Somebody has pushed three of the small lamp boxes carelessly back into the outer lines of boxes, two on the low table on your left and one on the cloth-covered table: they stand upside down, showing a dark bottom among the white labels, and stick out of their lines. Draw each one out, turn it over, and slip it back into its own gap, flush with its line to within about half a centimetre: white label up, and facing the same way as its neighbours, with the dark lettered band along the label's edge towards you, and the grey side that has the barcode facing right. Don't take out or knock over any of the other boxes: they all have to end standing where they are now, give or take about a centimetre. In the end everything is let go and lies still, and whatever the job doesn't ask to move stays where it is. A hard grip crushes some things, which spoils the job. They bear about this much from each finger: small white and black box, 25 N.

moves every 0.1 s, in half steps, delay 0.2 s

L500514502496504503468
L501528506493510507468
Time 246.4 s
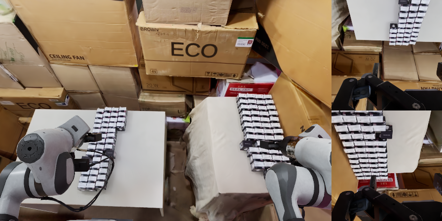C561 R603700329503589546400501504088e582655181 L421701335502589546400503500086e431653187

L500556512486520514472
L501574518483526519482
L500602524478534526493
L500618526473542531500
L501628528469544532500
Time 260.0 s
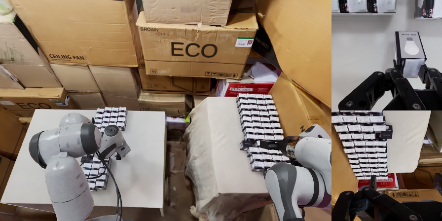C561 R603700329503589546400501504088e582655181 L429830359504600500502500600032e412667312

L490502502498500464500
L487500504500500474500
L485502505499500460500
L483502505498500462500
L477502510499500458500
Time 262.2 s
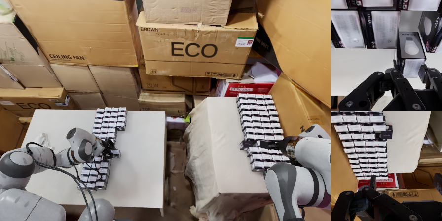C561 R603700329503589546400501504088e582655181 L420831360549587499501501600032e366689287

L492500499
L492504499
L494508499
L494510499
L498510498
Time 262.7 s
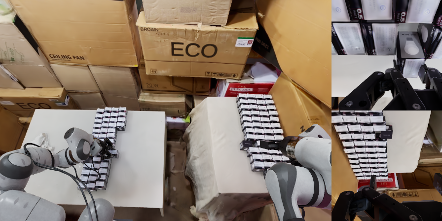C561 R603700329503589546400501504088e582655181 L418832360549587499501501600032e365689287

L500504500
hold
hold
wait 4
L500500498500500498512
L500500500500500498512
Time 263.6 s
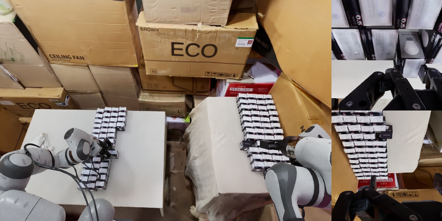C561 R603700329503589546400501504088e582655181 L418833360549587499501501600033e366690287

L504500499499500508509
L508500501501500520500
L518498499502502538500
L526496500502504550500
L526504500501502557500
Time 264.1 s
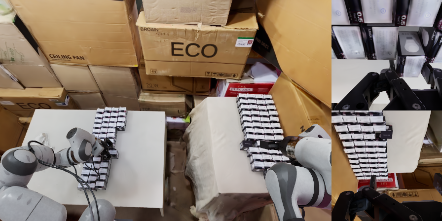C561 R603700329503589546400501504088e582655181 L420833359533594499502500600044e379683297

L520514499500500549500
L508514499502500534500
L503518495503500532500
L495512497502500524500
L508518499504500536500
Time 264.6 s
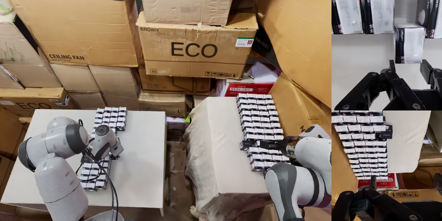C561 R603700329503589546400501504088e582655181 L424835359498600499503501600044e417671315

L512522498501498540500
L506520501502500536500
L517520505503502540500
L494518499501498532500
L500516500503500528500
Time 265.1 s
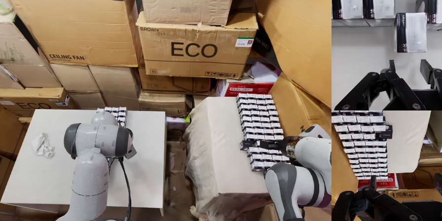C561 R603700329503589546400501504088e582655181 L427839359470595500503501600044e445674319

L504510499500500514500
L492502499
L489502498
L495502497
L503502495
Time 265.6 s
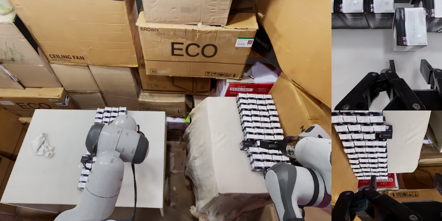C561 R603700329503589546400501504088e582655181 L426841360458591501503500600044e457678318

hold
L496500499
hold
hold
hold
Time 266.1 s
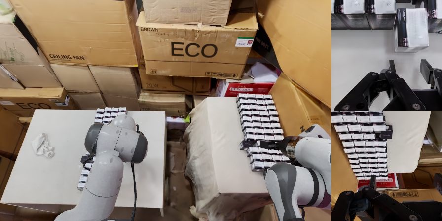C561 R603700329503589546400501504088e582655181 L427841359458591501503500600044e457678318

hold
L500500500500500500461
L500500500500500500461
L492500499500500500464
L482500501500500500475
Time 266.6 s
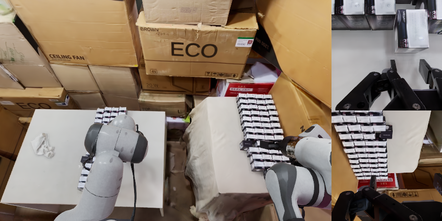C561 R603700329503589546400501504088e582655181 L426841359458591501503500600025e456678318

L470500501500500500485
L465502500
L465502500
L467502499
L470502501
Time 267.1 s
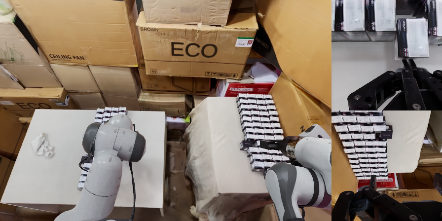C561 R603700329503589546400501504088e582655181 L420841359458591501503501600004e454678319

L474502500
L482502501
L488500502
L494502501
L498502502
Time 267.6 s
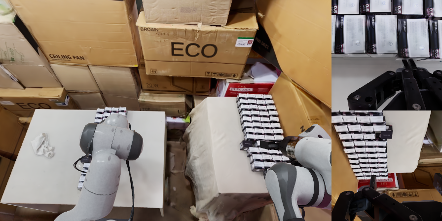C561 R603700329503589546400501504088e582655181 L414841359458591501503501600004e452679320

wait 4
L504498499
L508494501
L516476499503496495495
L518460497503492493514
L517436495504482487500
L515426495505476483500
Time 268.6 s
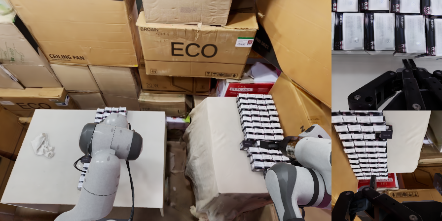C561 R603700329503589546400501504088e582655181 L416837360460592502501498600002e449674318

L499422494509466478492
L486426488508454476486
L473446486508444472489
L463458488508438472500
L453480486506430473500
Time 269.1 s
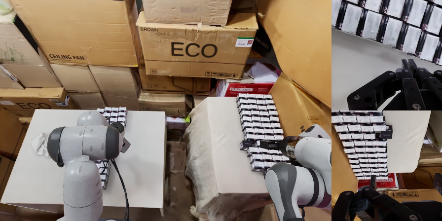C561 R603700329503589546400501504088e582655181 L413818359480598498457493590005e429658308

L449490488505426471500
L445494489501426471495
L443494489502426473514
L448496493496426474500
L452500492491426473500
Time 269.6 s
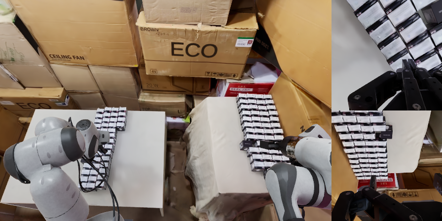C561 R603700329503589546400501504088e582655181 L399815356504600497411505546002e408654301

L446500495485426472492
L444500495482426475486
L447502497480428475489
L449504496478428475500
L446508493473430474500
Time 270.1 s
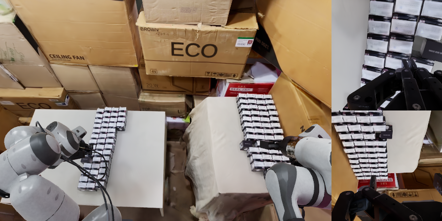C561 R603700329503589546400501504088e582655181 L382816353532595495410529468005e391660295

L446508495469432475500
L449510498465434475495
L449512498461436474514
L451520496459438474500
L451526496459440474500
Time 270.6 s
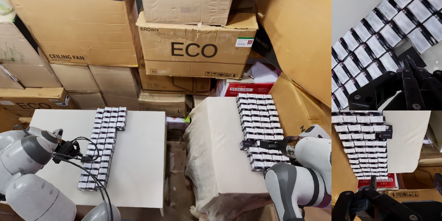C561 R603700329503589546400501504088e582655181 L370818351553584495451526417002e382670295

L461526498464450480493
L468522501471460483486
L480516503478474490489
L488516500487484492500
L494508501493492495500
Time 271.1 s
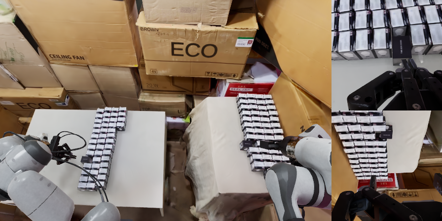C561 R603700329503589546400501504088e582655181 L360824350568573498494503400005e374685297

hold
L500496502
hold
hold
hold
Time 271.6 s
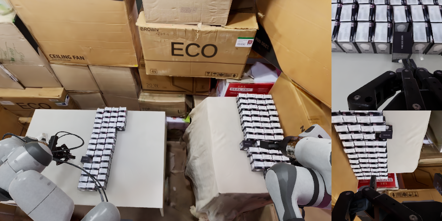C561 R603700329503589546400501504088e582655181 L359826350570571498497500400005e373689297

hold
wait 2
L504510501499502496540
L508520501499502492540
L517542503499504484540
L521552503500506476538
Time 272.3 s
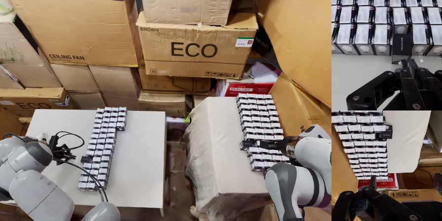C561 R603700329503589546400501504088e582655181 L361827350572569497496499400018e373693297

L523548504501504480528
L519540503500504486518
L523522502499502496508
L525520502
L518516501
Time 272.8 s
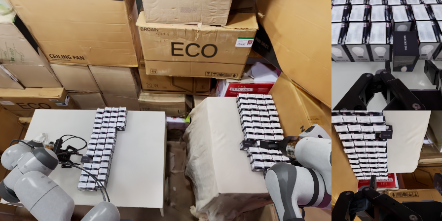C561 R603700329503589546400501504088e582655181 L368838350581558494493499400056e371708298

L514510500
L504504501
hold
hold
hold
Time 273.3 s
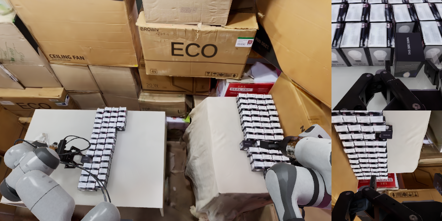C561 R603700329503589546400501504088e582655181 L370840350581559494493499400056e371708299

hold
L498500502500500500475
L498498500500500500475
L498498500500500500479
L500498500500500498490
hold
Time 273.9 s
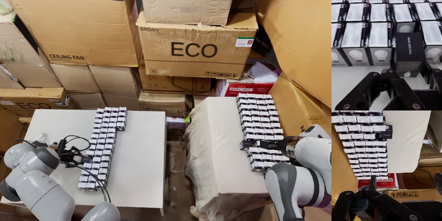C561 R603700329503589546400501504088e582655181 L370840350581559494493500400032e371708299

hold
hold
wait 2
L498502500500500500506
L500502500500500500506
hold
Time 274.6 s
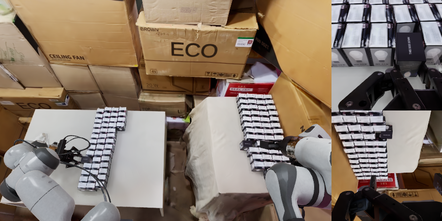C561 R603700329503589546400501504088e582655181 L370840350581558494493500400036e371709299

hold
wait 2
L500500500500500502493
L500500500500500502493
L500498500500500500495
hold
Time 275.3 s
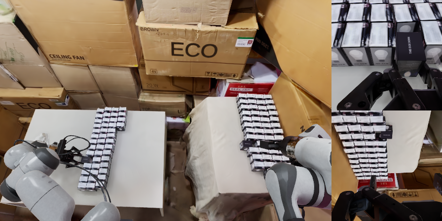C561 R603700329503589546400501504088e582655181 L370840350581559494493500400032e371709299

hold
hold
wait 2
L494498499
L490496500
L476492502
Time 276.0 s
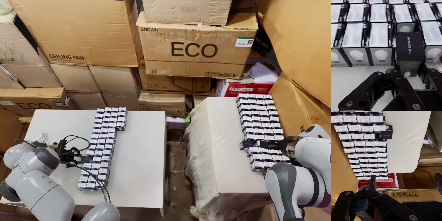C561 R603700329503589546400501504088e582655181 L370840350581558494493500400032e371709299

L466490502500500502500
L458486503500500514500
L460484503502500524500
L468476501503502542500
L475476498503502552500
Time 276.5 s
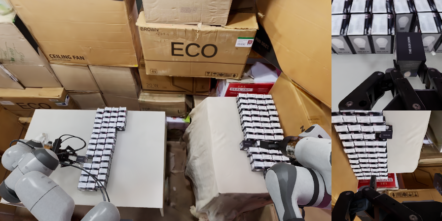C561 R603700329503589546400501504088e582655181 L359836351573569495493500400032e374701299

L485478494504500558500
L489484496504500558500
L489492494504500558500
L491490495504500558500
L493490495504498558500
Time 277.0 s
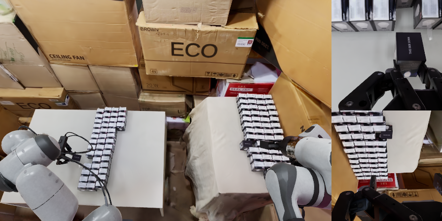C561 R603700329503589546400501504088e582655181 L353832352529596498492500400032e388678305

L495494493504498558500
L499500494502500559500
L499502496502500560500
L498506498504498560500
L497510496504498560500
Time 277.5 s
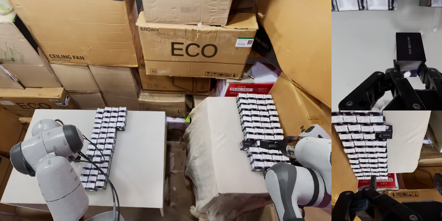C561 R603700329503589546400501504088e582655181 L352831352476597502492500400032e413678316

L495512495503500552500
L498512498502500546500
L496510501503498528500
L494508501502498514500
L492504501
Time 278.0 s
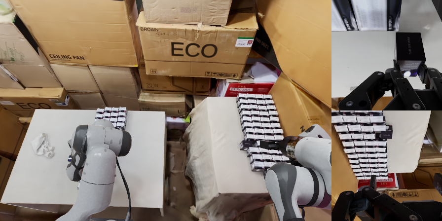C561 R603700329503589546400501504088e582655181 L353835351442581504493500400032e441694326

L488500500
hold
L504500499
hold
hold
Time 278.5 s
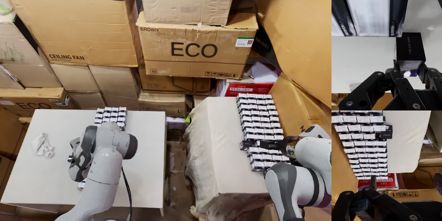C561 R603700329503589546400501504088e582655181 L352836351442581504493500400032e445699327

hold
hold
hold
L500498500500500500523
L500498500500500500523
L500500500499500492520
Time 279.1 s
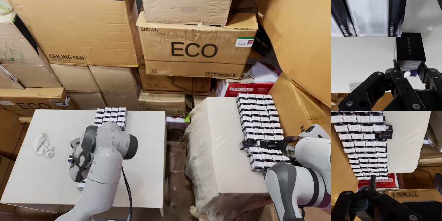C561 R603700329503589546400501504088e582655181 L352835351442581504493500400039e442697326

L500502500497500484510
L496504503498502466500
L492504501498502452500
L488502504498500441500
L490504504496500440500
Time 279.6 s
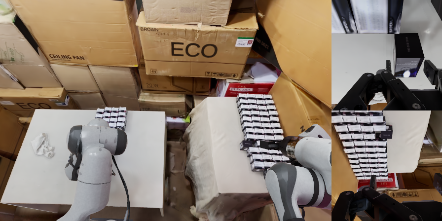C561 R603700329503589546400501504088e582655181 L352836351460592502493499400054e427688323

L504512510498502441500
L504512510498502441500
L495508507498502441500
L491506508496502442500
L493514509496500442500
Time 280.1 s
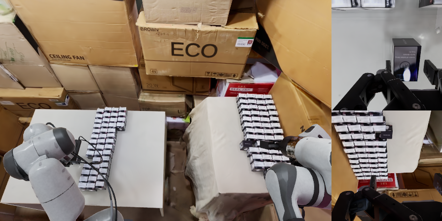C561 R603700329503589546400501504088e582655181 L351837350513599498493499400054e390680308

L496518511496500442500
L491514510498500441500
L489512508498500441500
L489512508497500446500
L489512510498500450500
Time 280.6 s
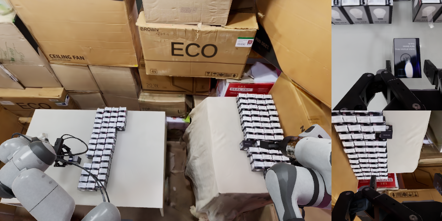C561 R603700329503589546400501504088e582655181 L351840350565576495493500400054e373704298

L491506508498500464500
L492504503498500476500e520660474
L492502501498500488500
L494498503e511540494
L494494503
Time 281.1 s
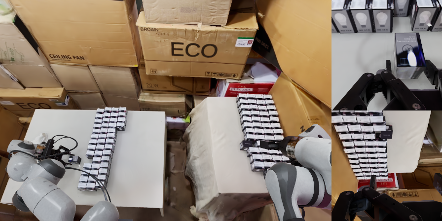C561 R603700329503589546400501504088e582655181 L351842351581558494493500400054e371731293

L496496499
L495502495
L497502496
L496500499
hold
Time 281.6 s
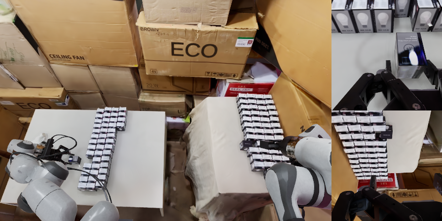C561 R603700329503589546400501504088e582655181 L350841352581558494493500400054e372736292

hold
hold
hold
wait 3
L502502500500500500477
L504504497500500500477
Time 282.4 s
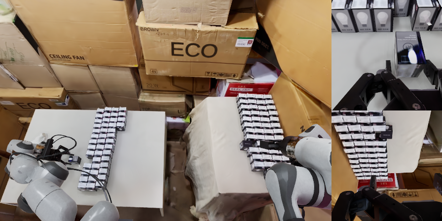C561 R603700329503589546400501504088e582655181 L350842352581558494493500400054e372736292

L502504498500500500481
L500500500500500500491
hold
hold
hold
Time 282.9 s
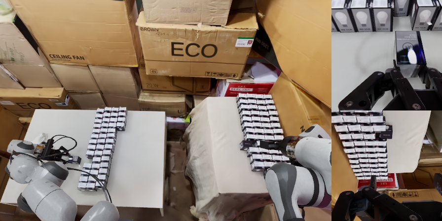C561 R603700329503589546400501504088e582655181 L350842351581558494493499400032e371735293

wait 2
L500494500500500502500
L500488500
L500474498503502516500
L497468496503500528500
L501468494503500544500e505290530
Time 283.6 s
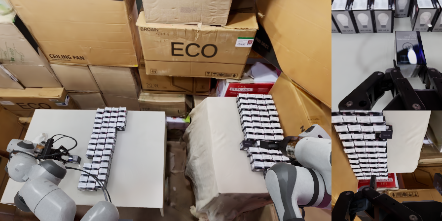C561 R603700329503589546400501504088e582655181 L349840352579561494493500400032e371725294

L507472491502500536500e516338522
L507478491504500546500e538350520
L507482491505500556500
L512478490504500562500
L520480488502500562500
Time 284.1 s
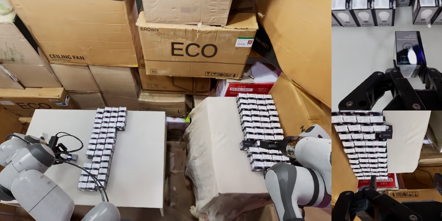C561 R603700329503589546400501504088e582655181 L349833353545589497492501400032e378689300

L516488489504498562500
L518492489504498562500
L518492489502500560500
L519494491502500562500
L521496492503498564500
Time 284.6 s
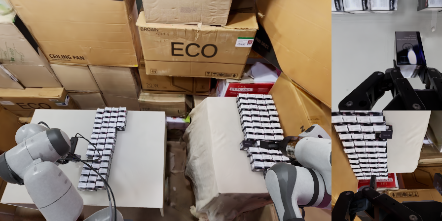C561 R603700329503589546400501504088e582655181 L353830352497600501492501400032e401673309

L525502490503498564500
L523502492503498564500
L517502495505500554500
L515500495504500546500e682614498
L505500495502498524500
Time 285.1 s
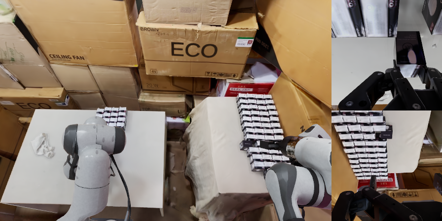C561 R603700329503589546400501504088e582655181 L360831351447585504492500400032e440686323

L498500502502498510500
L490496502
L486496500
hold
hold
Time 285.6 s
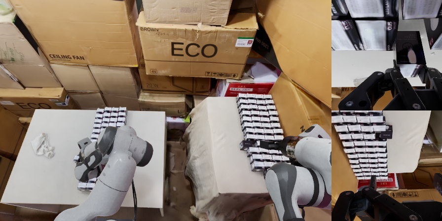C561 R603700329503589546400501504088e582655181 L361831350438578505492500400032e460699323

L497496496
L497496496
L498496498
hold
hold
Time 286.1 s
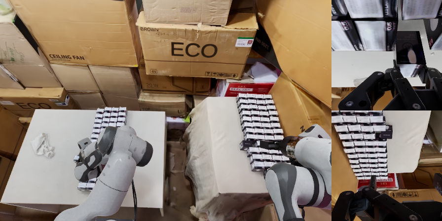C561 R603700329503589546400501504088e582655181 L361831350437578505492500400032e461699323

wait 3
L502502500
L504502499
L510504498500498500500
L512506498
L516504499
L516502499500500498500
L512500498
